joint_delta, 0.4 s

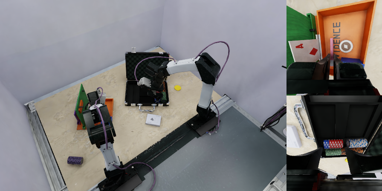R joints 24 98 64 -42 -5 -30, 298 -177 62, 19 18 -97, 81 -58 5, 85. L joints -14 102 54 -6 0 26, 397 228 30, 57 -13 -81, -54 -80 -26, 9. Camera -248 336 980, 50 -36 -78, -58 -82 1

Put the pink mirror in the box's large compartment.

R502549515498502502501 L500500500500500500491
